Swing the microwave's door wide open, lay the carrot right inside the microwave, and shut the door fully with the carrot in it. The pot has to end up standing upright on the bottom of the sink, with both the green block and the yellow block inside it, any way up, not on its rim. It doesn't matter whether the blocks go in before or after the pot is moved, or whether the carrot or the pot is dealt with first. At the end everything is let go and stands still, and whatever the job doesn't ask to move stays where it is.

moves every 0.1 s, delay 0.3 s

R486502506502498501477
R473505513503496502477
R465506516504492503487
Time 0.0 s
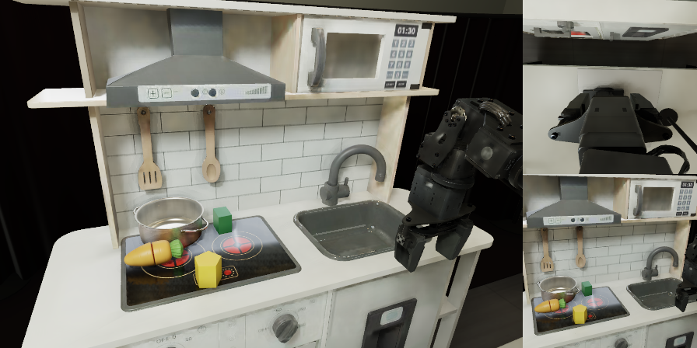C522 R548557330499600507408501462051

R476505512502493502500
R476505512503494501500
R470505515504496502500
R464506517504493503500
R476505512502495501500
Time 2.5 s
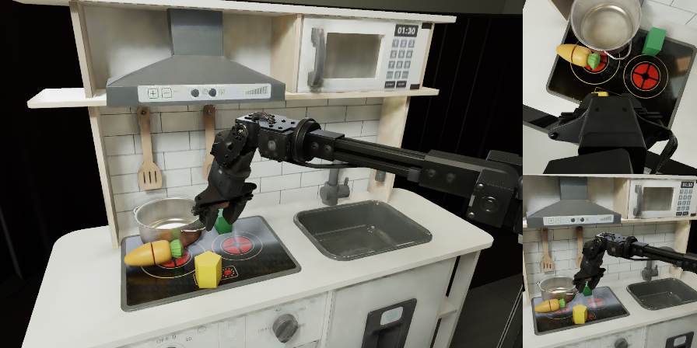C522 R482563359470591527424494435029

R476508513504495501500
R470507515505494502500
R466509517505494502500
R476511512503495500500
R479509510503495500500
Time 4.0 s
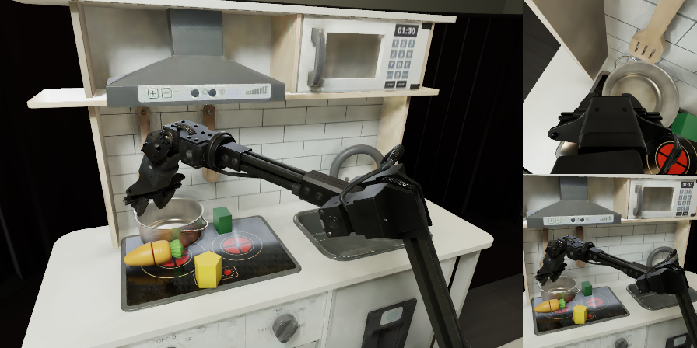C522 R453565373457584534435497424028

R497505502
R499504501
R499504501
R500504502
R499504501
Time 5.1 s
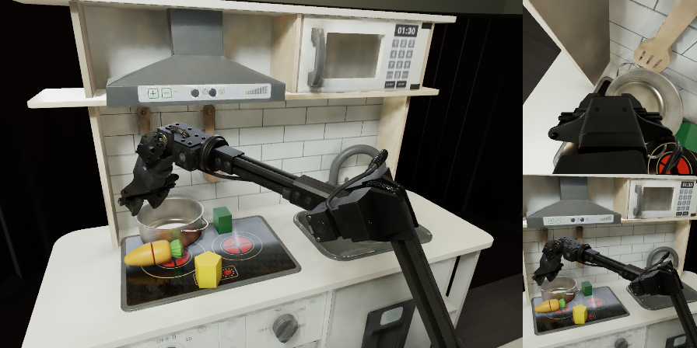C522 R451566374456583534437498423028

R496512497
R496517497
R498523497
R500525498
R501525499
R500515498500500499472
R501507499500501499472
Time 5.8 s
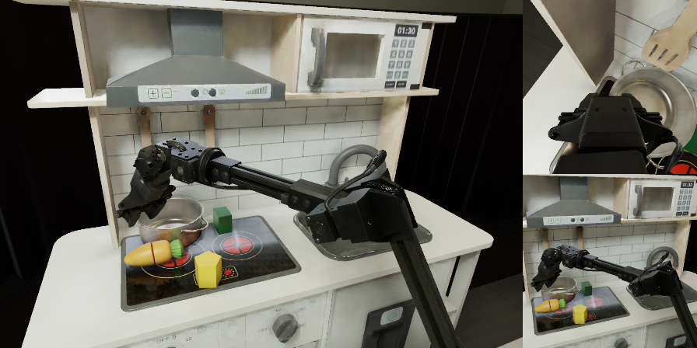C522 R449574373454582534438498422028

R500500499500501500485
R500500500500500500492
R500500499501500500492
R501500500501501500492
R505494502499501498492
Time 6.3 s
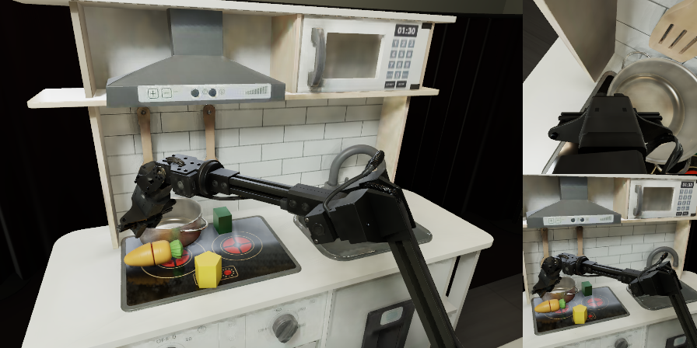C522 R449577373455583534438498422009

R510488504497500496492
R512483504495500493492
R511481502492500491492
R507480497493500491492
R508483493494500492492
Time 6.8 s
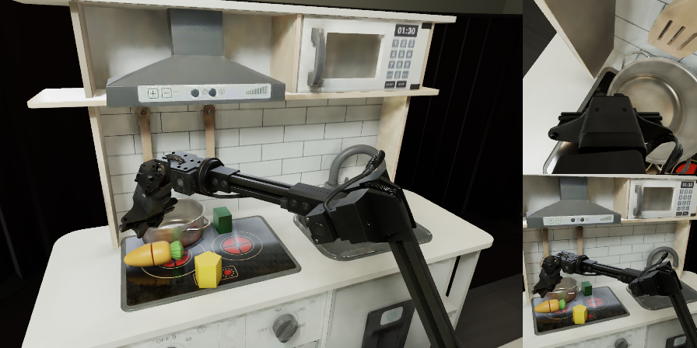C522 R452576371462588529438499422009

R509485488497500496492
R509484484
R507488489
R509478489503500505493
R511474487506500508493
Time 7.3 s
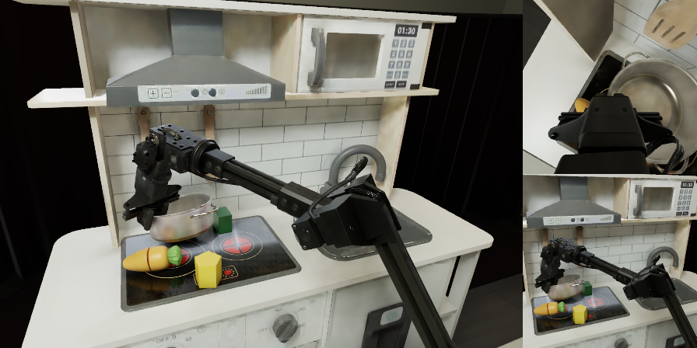C522 R456571368474594520437499422009

R512472490508499511493
R511470494510499512493
R508480498506500507493
R505487500503500503493
R501492501
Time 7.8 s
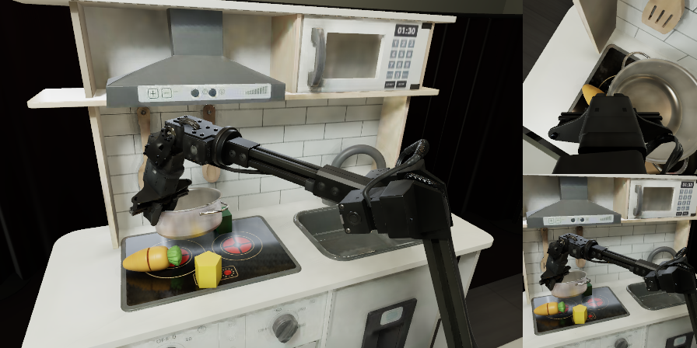C522 R460564363463589527438498422009

R502494501
R502494501
R501494501
R501495502
R501497501
R501498501
hold
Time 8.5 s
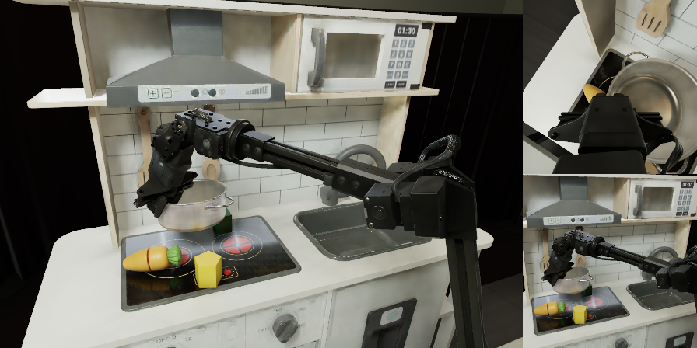C522 R461561363461588528438498422009

hold
hold
R514501504500501500493
R529502509501502501493
R535501510
R526497510
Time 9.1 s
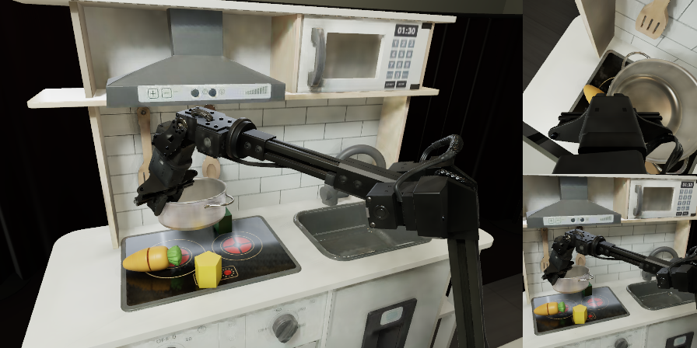C522 R462561362461587529438498422009

R525498509500502502493
R529502509500502502493
R535502510
R525499509
R525499509500503502493
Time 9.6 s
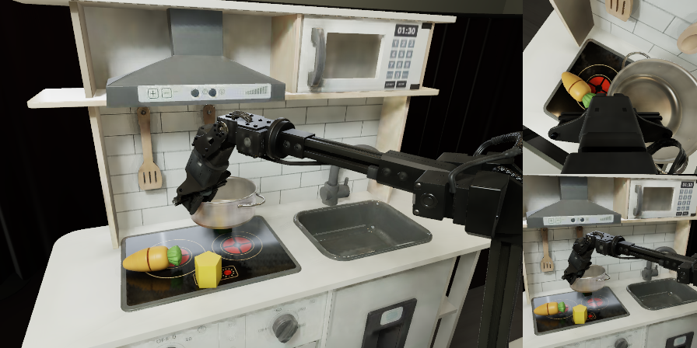C522 R476563366461587531437500422009

R529502509
R534502509500501502493
R525500510500503502493
R524500508500503502493
R529502509
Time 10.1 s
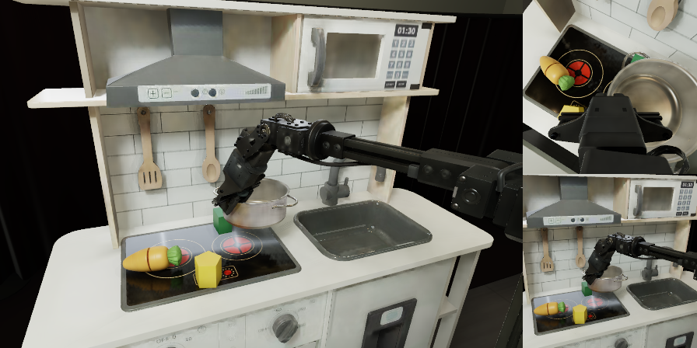C522 R489564371461586532436500423009

R534502510500502502493
R526500509500503502493
R524500508500503502493
R529502509
R534503511500502502493
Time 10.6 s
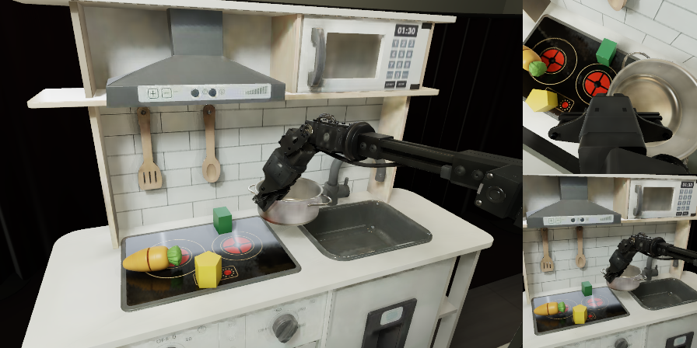C522 R505564377461585535433499426009

R526502509500503502493
R525502507500503502493
R529502508
R535503510500502502493
R526502508499503502493
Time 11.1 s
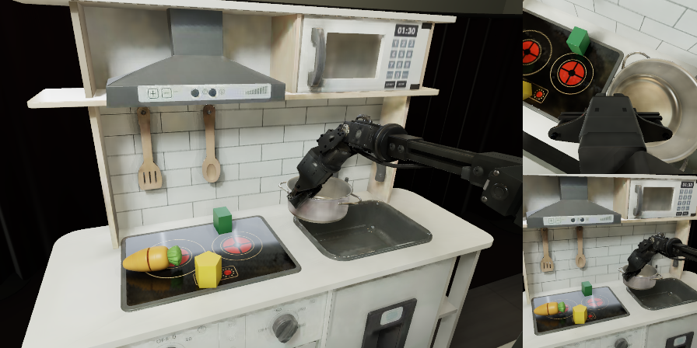C522 R517565381459584537433500426009

R523508507499503502493
R526513508
R531517509499502502493
R524527507498503502493
R513537504498502502493
